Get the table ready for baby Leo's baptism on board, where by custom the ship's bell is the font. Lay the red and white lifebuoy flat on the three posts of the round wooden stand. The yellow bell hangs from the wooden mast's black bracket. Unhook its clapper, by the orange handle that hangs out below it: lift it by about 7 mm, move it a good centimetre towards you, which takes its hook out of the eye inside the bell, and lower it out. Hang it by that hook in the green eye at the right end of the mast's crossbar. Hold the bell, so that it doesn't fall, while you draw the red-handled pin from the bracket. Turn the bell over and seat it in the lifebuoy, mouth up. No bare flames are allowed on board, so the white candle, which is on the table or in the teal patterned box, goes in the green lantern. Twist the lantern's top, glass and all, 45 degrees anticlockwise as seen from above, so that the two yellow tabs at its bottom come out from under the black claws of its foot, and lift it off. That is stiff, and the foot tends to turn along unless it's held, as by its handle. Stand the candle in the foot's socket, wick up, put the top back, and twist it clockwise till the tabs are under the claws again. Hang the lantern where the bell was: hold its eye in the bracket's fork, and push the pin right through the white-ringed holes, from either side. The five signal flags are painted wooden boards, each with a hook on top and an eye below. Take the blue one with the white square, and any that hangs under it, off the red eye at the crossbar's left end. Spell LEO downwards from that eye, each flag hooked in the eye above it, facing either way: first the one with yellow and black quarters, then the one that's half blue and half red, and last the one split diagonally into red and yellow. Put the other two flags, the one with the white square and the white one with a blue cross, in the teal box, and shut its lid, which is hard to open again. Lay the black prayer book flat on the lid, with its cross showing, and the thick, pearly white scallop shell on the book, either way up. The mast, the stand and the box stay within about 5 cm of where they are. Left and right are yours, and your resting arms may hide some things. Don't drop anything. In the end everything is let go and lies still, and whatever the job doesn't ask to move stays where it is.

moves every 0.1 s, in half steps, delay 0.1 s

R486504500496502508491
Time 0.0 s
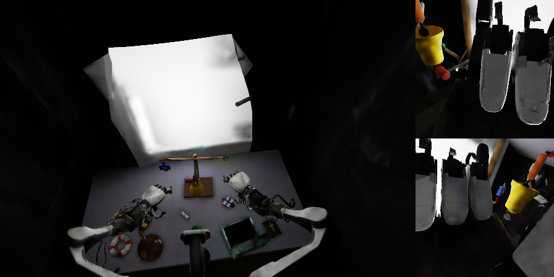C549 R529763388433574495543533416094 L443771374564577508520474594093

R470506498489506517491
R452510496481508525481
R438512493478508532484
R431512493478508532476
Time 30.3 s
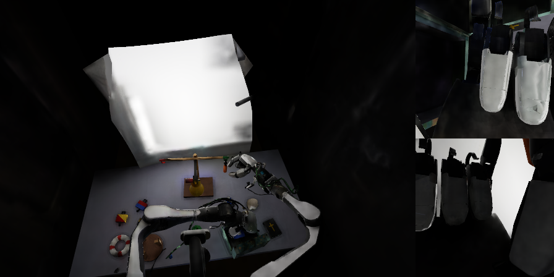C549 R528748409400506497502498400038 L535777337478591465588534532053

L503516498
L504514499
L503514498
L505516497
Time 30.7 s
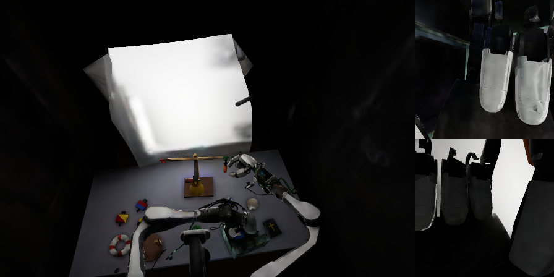C549 R528748409400506497502498400038 L535780337478591464588534532053

L503516498
L503510498500502500515
L503504498500502500515
L503500498500500500511
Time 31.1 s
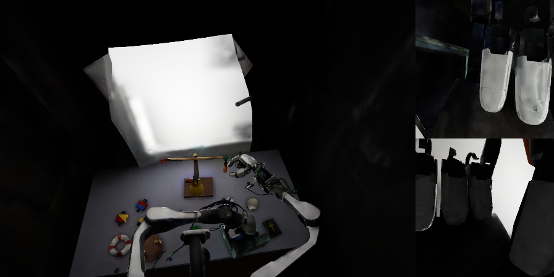C549 R528748409400506497502498400038 L535782337477591465588534532054

L505500497499500498507
L503500498501500497506
L503500498502500499505
L502500499500500500505
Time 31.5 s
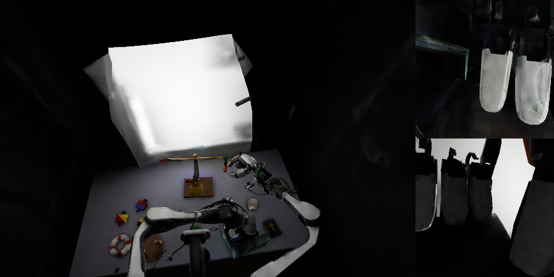C549 R528748409400506497502498400038 L536782337478591465589534532057

hold
hold
hold
hold
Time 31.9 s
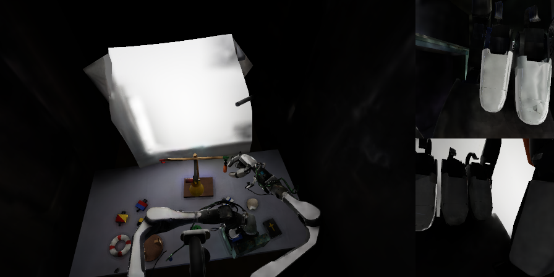C549 R528748409400506497502498400038 L536782337478591465589533532057

R516498492501502497500 L500480500
R531496484501502494500 L499460498
R556492480499504491500 L498450501
R574490477498508487500 L499450506
R564490484499508488500 L497466507
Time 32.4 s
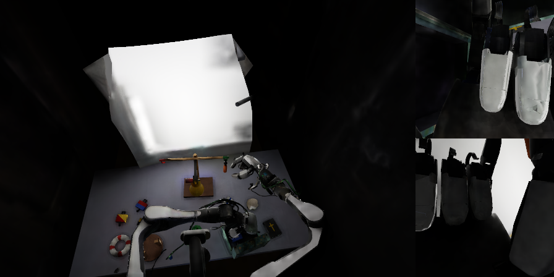C549 R534747407400510499501498400038 L536776336478591465589534531057

R553490486499506491500 L497474509503498501500
R549492487496506491500 L497476514504496499500
R532498491497504492500 L501472533509488496507
R517498496 L504464553517480493507
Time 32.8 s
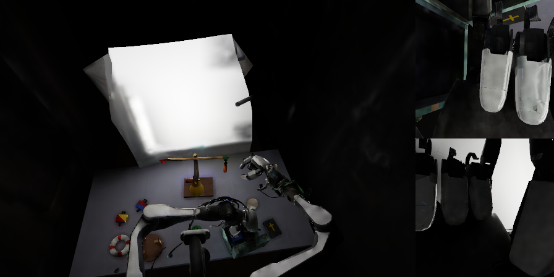C549 R544745405401516503496497400038 L536771337479591465588533534058

R503500498 L501470569522476493509
L498478576524476493508
L492498578523474494509
L487514578523474494508
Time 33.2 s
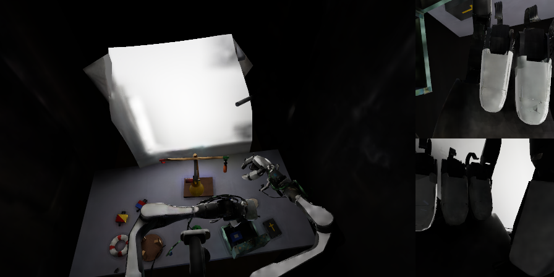C549 R545745404402517504496497400038 L537766350489596475582523552062

L487516549515484497507
L482524545513486498507
L482530555514482496506
L483528550513486498506
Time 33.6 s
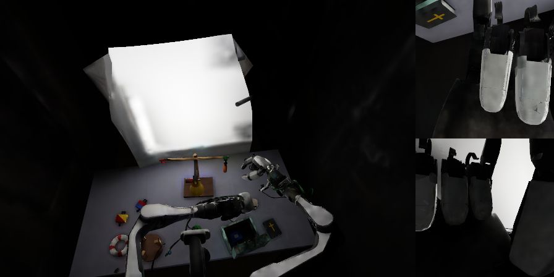C549 R545745404402517503496497400038 L535769361495599485575513565065

L477530544512486499505
L479530540511486498505
L477528537511490498505
L478524532509492499500
